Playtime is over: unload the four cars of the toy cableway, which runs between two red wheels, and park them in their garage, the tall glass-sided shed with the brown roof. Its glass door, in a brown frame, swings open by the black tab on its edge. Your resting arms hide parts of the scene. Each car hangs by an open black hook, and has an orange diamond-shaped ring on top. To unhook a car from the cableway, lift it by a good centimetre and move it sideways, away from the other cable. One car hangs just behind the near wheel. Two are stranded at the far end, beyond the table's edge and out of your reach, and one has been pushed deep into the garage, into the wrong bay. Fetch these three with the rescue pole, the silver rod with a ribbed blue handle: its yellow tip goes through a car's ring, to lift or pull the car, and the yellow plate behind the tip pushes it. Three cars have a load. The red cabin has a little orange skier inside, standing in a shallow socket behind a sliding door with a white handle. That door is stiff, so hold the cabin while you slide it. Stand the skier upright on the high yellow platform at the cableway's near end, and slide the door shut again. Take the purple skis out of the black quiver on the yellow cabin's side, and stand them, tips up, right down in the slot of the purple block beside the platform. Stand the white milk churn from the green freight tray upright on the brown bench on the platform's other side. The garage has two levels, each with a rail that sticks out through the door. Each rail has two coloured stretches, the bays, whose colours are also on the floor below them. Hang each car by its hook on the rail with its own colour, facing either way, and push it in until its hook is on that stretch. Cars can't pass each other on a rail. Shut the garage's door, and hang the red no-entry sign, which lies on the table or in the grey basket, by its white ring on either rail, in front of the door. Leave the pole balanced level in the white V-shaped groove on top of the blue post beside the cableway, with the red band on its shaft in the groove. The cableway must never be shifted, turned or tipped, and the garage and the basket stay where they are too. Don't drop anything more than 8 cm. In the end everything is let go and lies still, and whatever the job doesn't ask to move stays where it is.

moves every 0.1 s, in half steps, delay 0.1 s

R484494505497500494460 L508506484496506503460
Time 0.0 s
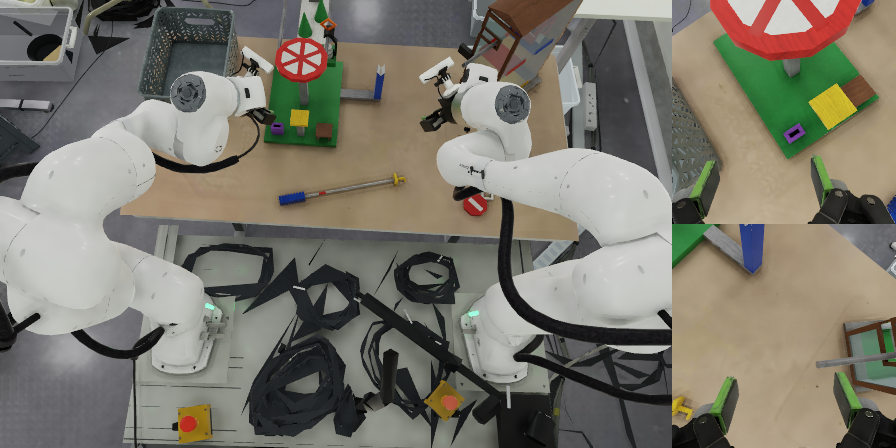C568 R566758430481582553580481557082e611658299 L453757432521583552581515443082e400659302

R470490509493500487460 L515512467494514503460
R442476524486500475460 L530522435487526507460
R428468534484498467462 L535530412485536508468
R437456550479498464471 L544534399482540509477
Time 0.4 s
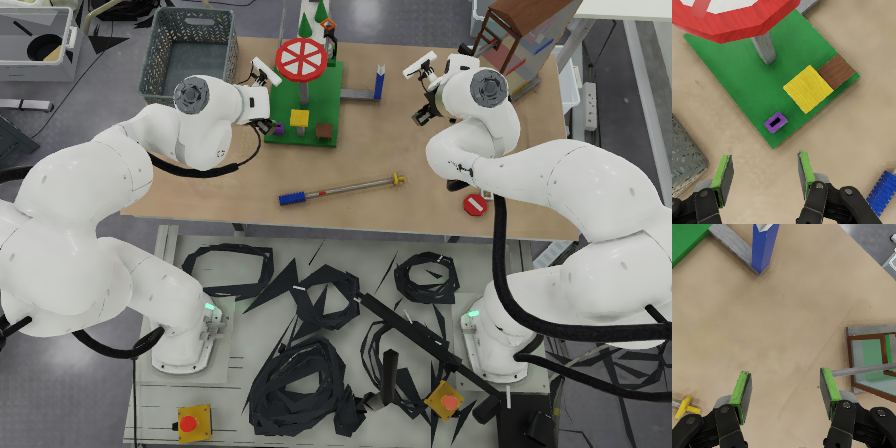C568 R558755432491587548577475559056e606658302 L458761423524587543571515431055e397659301

R459452560475498466480 L544534401482540509487
R501446575469496472489 L544536401481542510500
R518442582467494476500 L545534402481542510500
R545448582467496476500 L543534405482540509500
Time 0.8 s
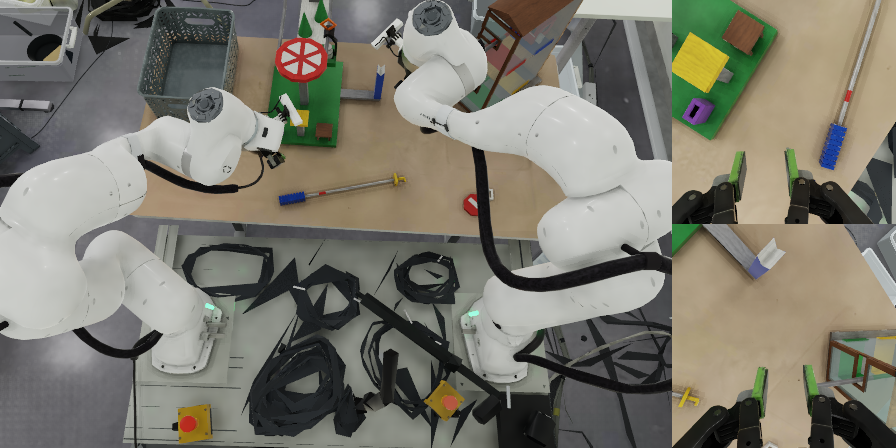C568 R552745444510595530568471567032e601660321 L467769402527593523546509412036e390661299

R555456579468498474500 L543532407484538509500
R560474570470500471500 L532524431487528507500
R565484566471504469500 L523516453491518504500
R565498557475508466500 L508508484495508502500
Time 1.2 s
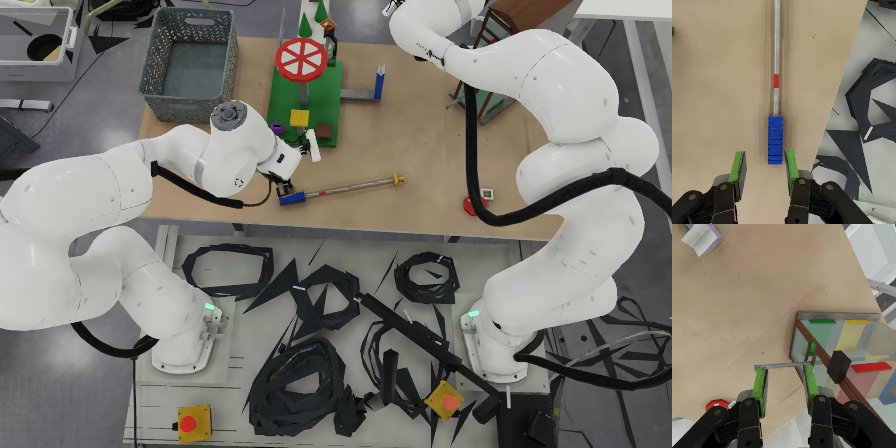C568 R565739459529595509562474574032e598668345 L475775385524597507523502403036e388661302

R567502554477508467500 L504502493
R552502539484506475500
R533498527489506483500
R514494512496502491500
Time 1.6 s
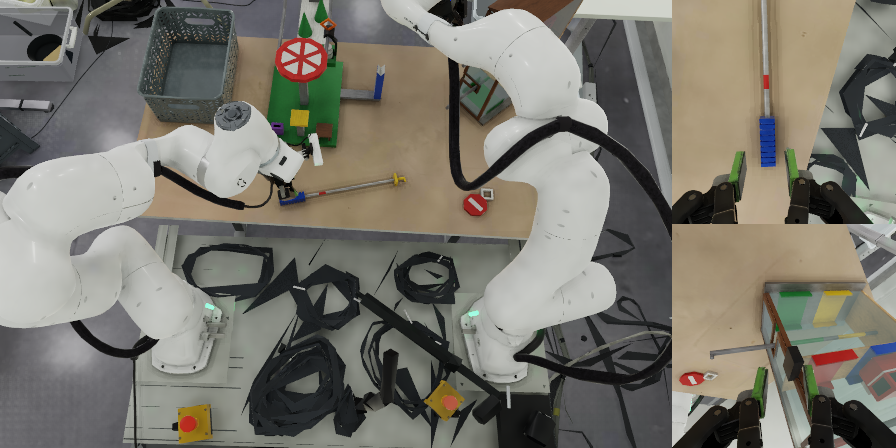C568 R577740468547588493561473575032e592682364 L476776384524597505521500402036e388661303

R503494504
hold
hold
hold
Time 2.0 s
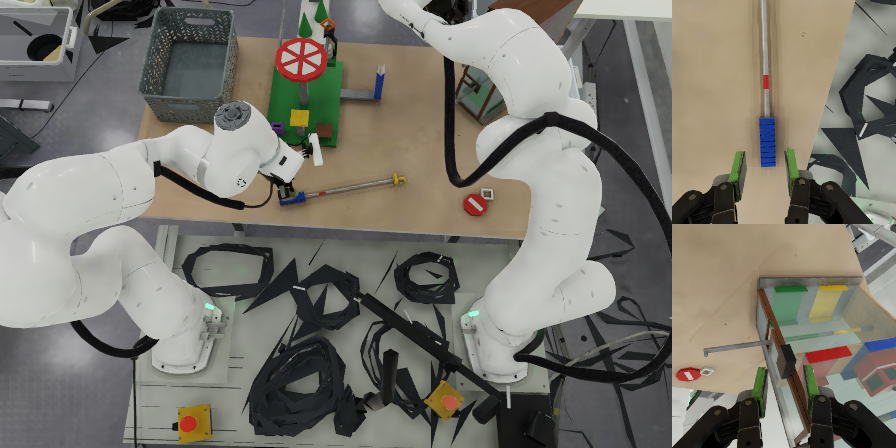C568 R578740469550586492561472575032e591685367 L476776384524597505521500402036e388660303

hold
R509508500 L502508501
R514518499 L504518502
R524536497 L510540503
R528546494 L516556504
R513538484499490502500 L516558504
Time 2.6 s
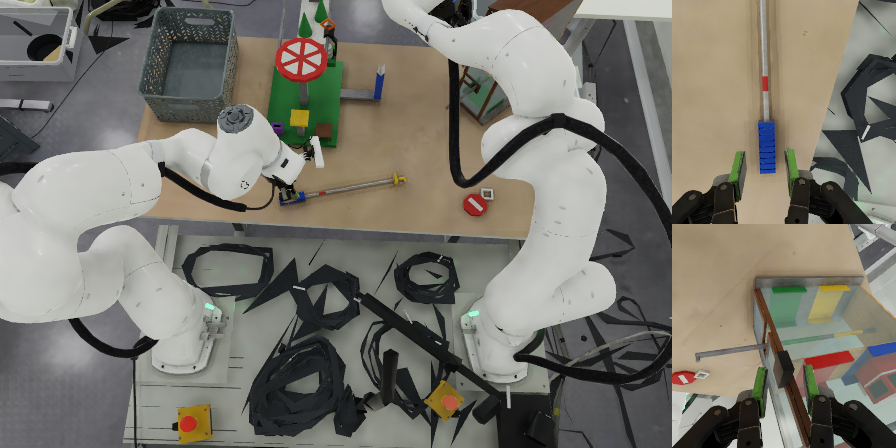C568 R581744469550586492560472575032e593683365 L477780384524597505521500402036e391660306

R497526476497480501500 L515552506
R472506458496466498500 L510538503
R465502447495456497500 L508530502
R467502439495452497500 L506520501
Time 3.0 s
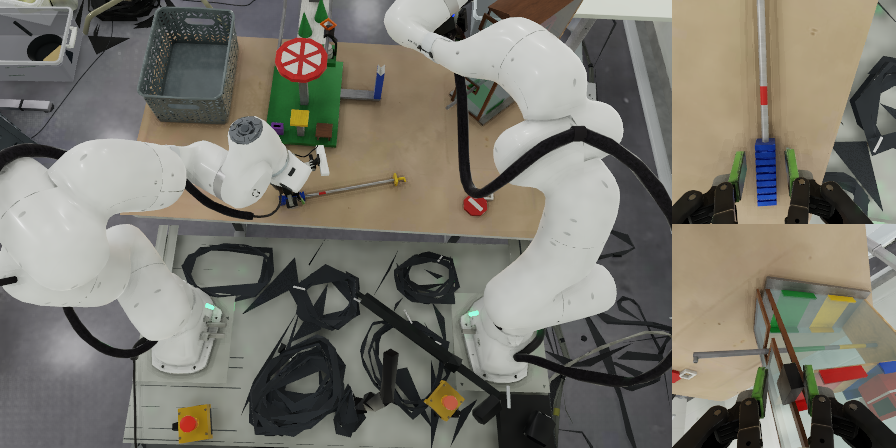C568 R579749464551586499545474586032e595676357 L479790384524597505521500402036e399658314

R475502437495452497500 L504512502
R485502438496452495500 L502506501500500500463
R489502435496454495500 L501502503500500500463
R497502433496454495500 L502500501500500500466
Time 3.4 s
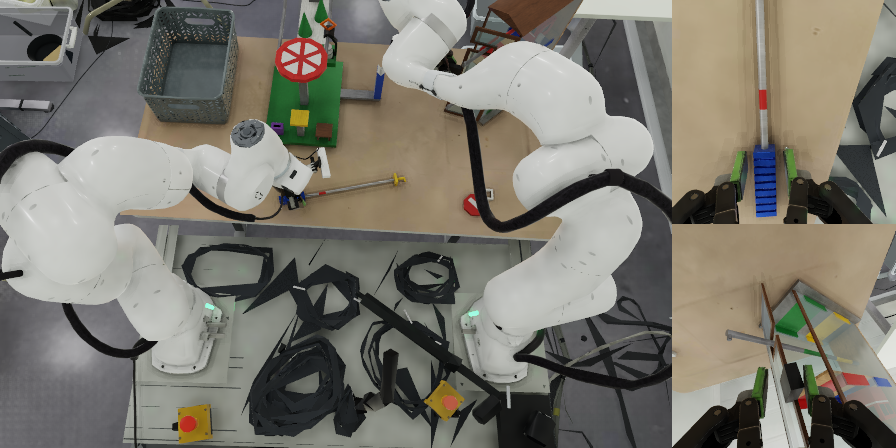C568 R574749451551585513511478597032e598665340 L480792384524597505521500402029e402658316

R502502433493454496500 L502502501500500500475
R511502433494454499500 L500502500500500500479
R515502433494454499500 L500502500500500500479
R525502436495454502500 L500502500502500501479
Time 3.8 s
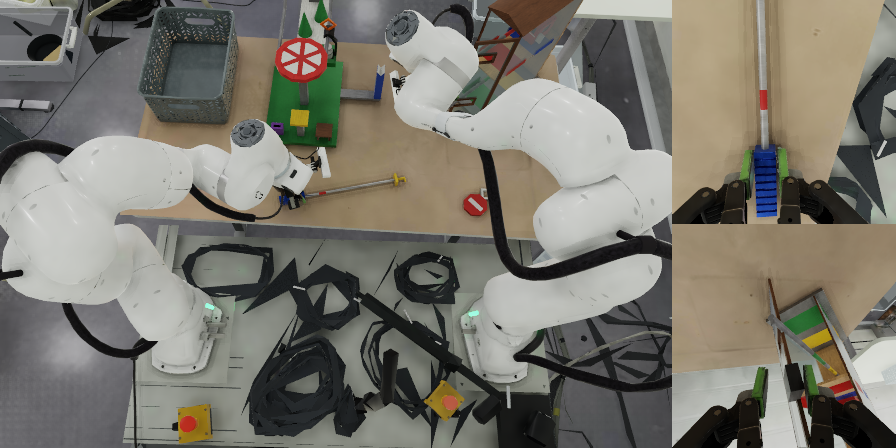C568 R575749438547584526477483596032e601659320 L480792384524597505521500402021e402658316

R531502437492454502500
R537502443491454504500 L506492501500498500490
R540500446489454503500 L511484501500494500490
R546502452488454505500 L533472506500482500490
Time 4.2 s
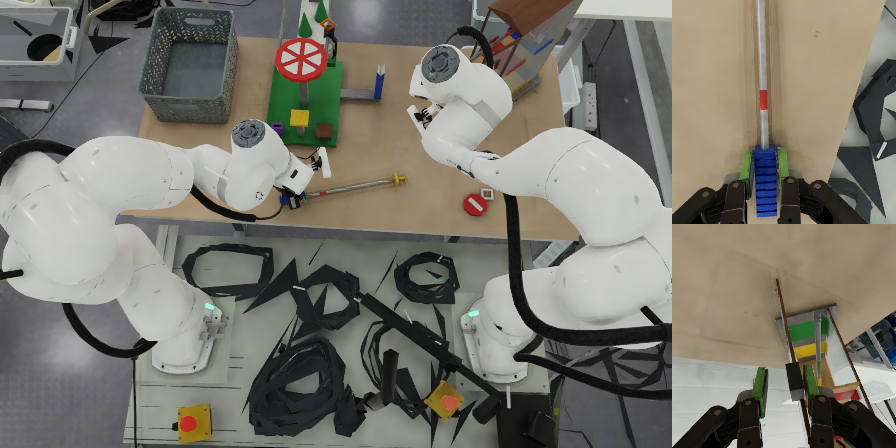C568 R581749425536586536446488583032e606659298 L481792385524597505522500402021e402658316

R550502456486454504500 L550466508502472501490
R557502465487454502500 L569478512502464501490
R557500469487454502500 L577492513499458502490
R559500479487454502500 L584500517500454500490
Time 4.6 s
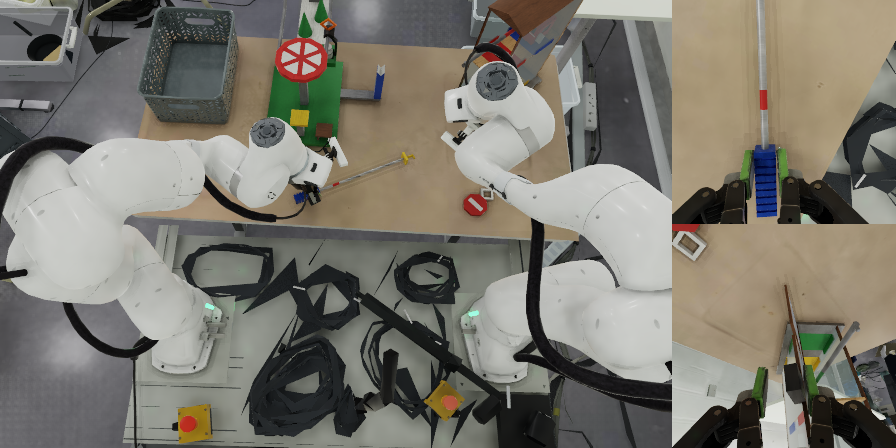C568 R592749417522590537421494562032e615662283 L492787386523597510543499410021e407658316

R560500484487454502500 L587496519502454501490
R547500493490464502500 L585494518504454502490
R531500496495476502500 L584496517501454503490
R510498498497488501500 L585496518502454501490
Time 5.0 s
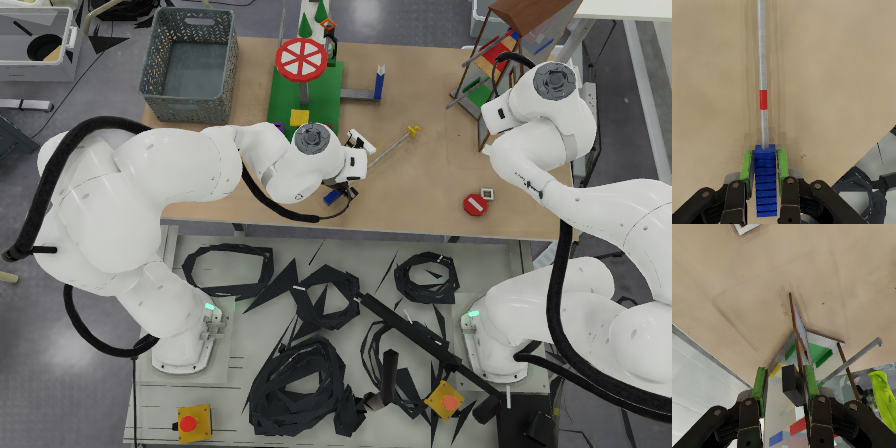C568 R603749415511593535407497537032e624665277 L509787389518597517571499429021e419660323

L585496520502454501490
L584496517502454501490
L584496517501454503490
L574498514502460501490
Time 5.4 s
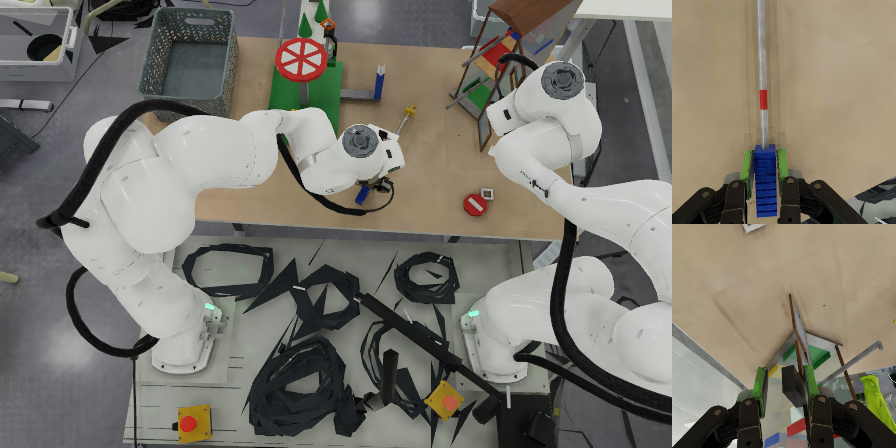C568 R604749414509593535406497534032e626666277 L526788391511597521590499457021e430664331

L564504516502466501490
L544514512502476501490
L530520511502482501490
L519514508502488501490
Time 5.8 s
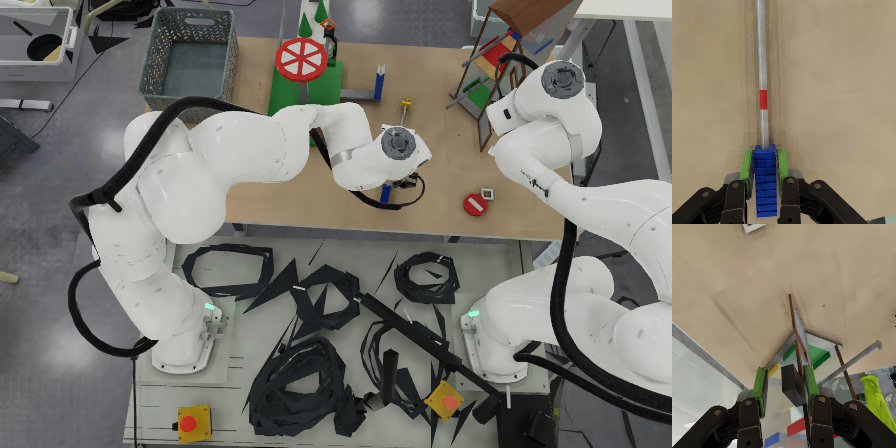C568 R604749414509593535406497534032e626666277 L538791393506597523598499478021e440669337

L511508506502494501490
L503500504
hold
hold
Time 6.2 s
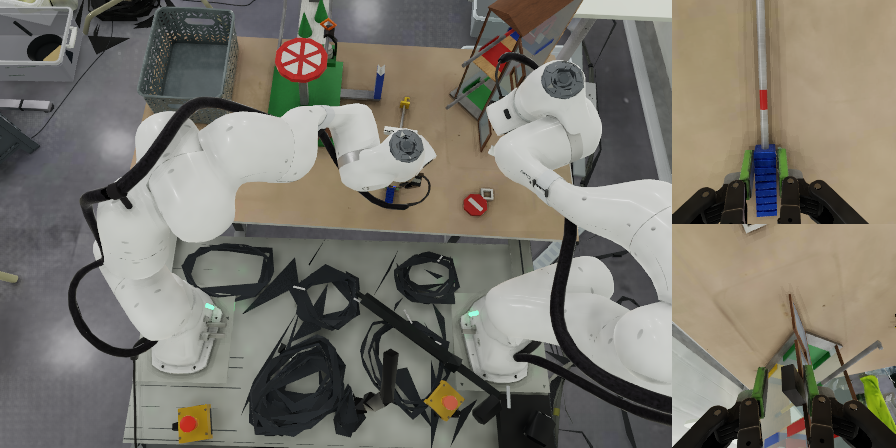C568 R604749414509593535406497534032e626666277 L540792394504597523598500482021e442671338

hold
R500488496 L499500502501500498514
R498476490 L499500502501500498512
R494454481500502500510 L499500502500500500512
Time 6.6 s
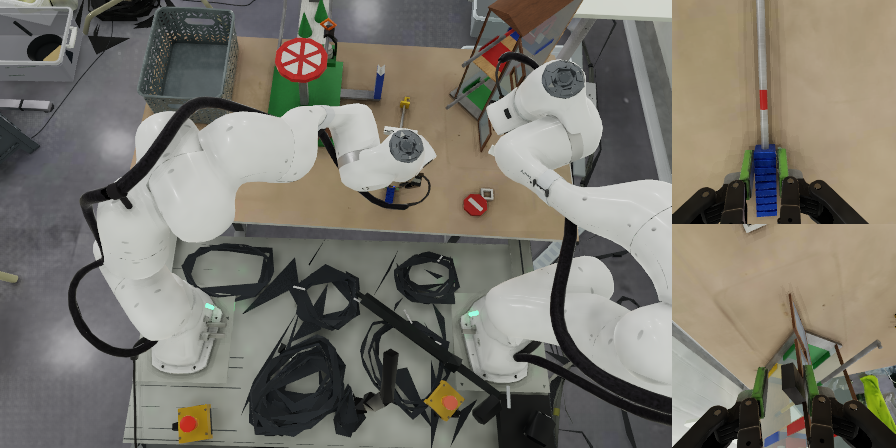C568 R604748414509593535406497534032e626666276 L540793394505597524598500482024e442671338

R493442476500504500510 L500498500500500500506
R490446481499514502506 L502496501507500499500
R491458486500524504500 L500498500514500499500
R488476496501536507500 L500498500528500494500
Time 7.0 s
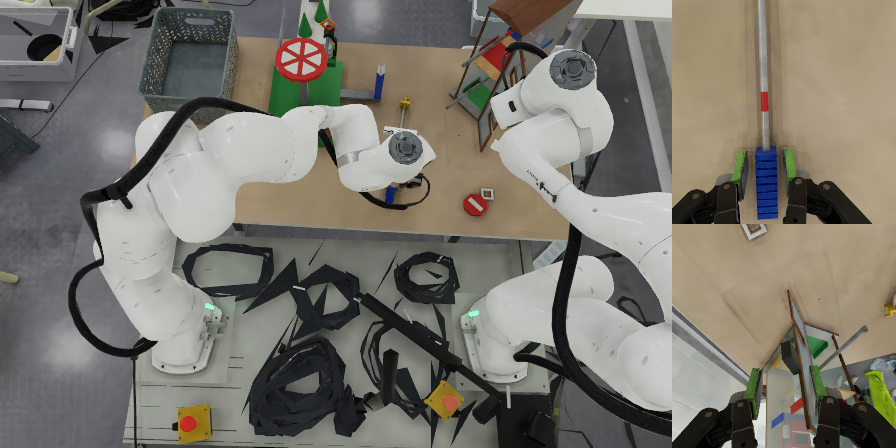C568 R603737410510593534409495540042e627669271 L540793394505596526598500482033e443671337

R490482502502544508500 L499498502538500493500
R488486505501546507500 L497498501543500491500
R488486505500546509500 L499498502545498492500
R489486503500546509500 L500496504546500490500
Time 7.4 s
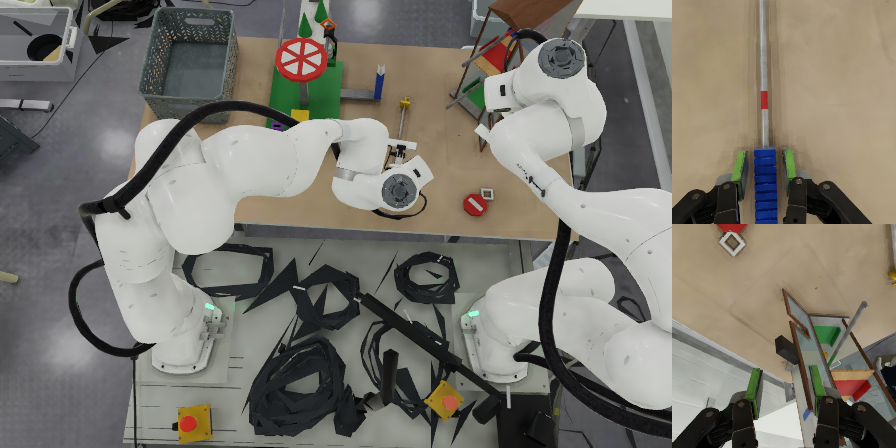C568 R600733410514594531426489566041e622667272 L540793394509586550598500482033e444670332

R489486503502546508500 L499496506546500490500
R488486505502546508500 L498500504544500489500
R488486505502546510500 L500500504543498491500
R491486504500546509500 L501498503543500491500
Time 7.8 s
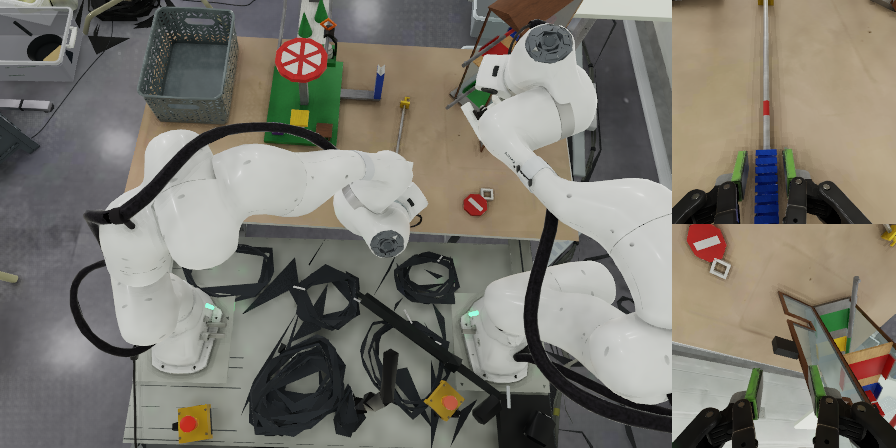C568 R598730410517595527453483587041e616665275 L540792395514565575598500482033e447671327

R489488503501546507500 L502498501540500492500
R488488505503546506500 L499500502531500494500
R488488505505546507500 L496500503520500497500
R491488504504546509500 L498496504508500498467
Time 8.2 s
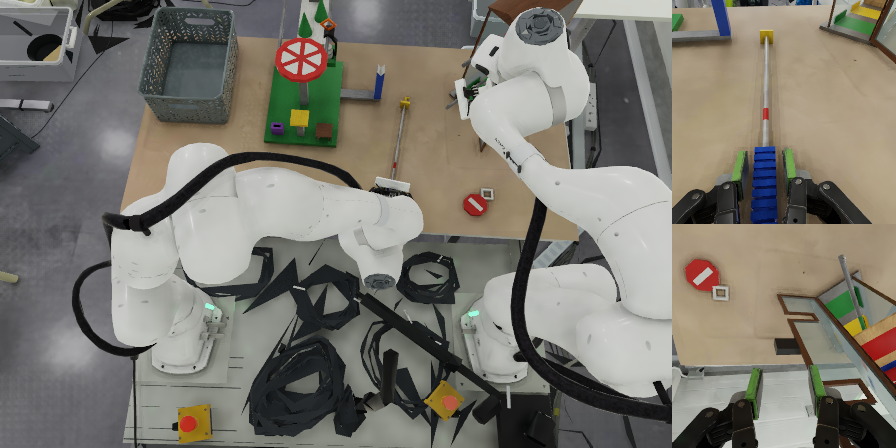C568 R595727410519595523486480597041e612664278 L540792395516543589598500482033e453674324

R491488504502546508500 L498496504503500499467
R491488504503548506500 L499498502500500500470
R490490506505550507500 L499500502500500500479
R491490504505548507500 L497500501500500500479
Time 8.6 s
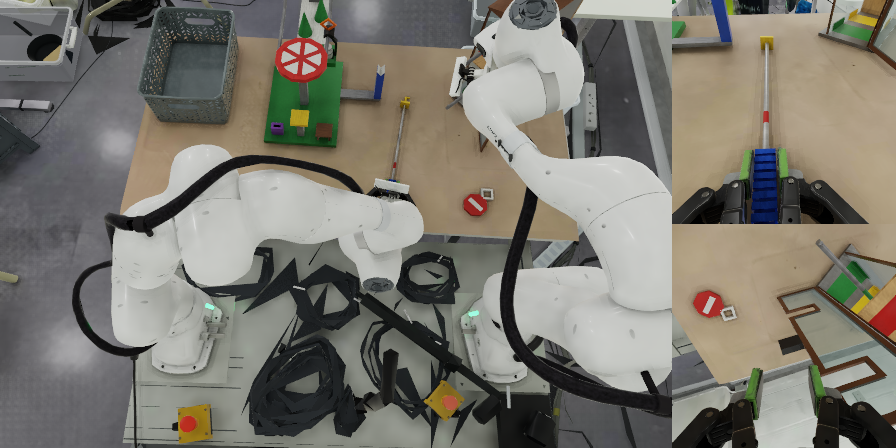C568 R593725410520596519522477595041e608663281 L540791395517540590598500482021e454675323

R493490505505548507500 L497500501500500500479
R492490507506546506500 L498490499
R492492507507546504500 L498482499
R494492503507546504500 L500460500
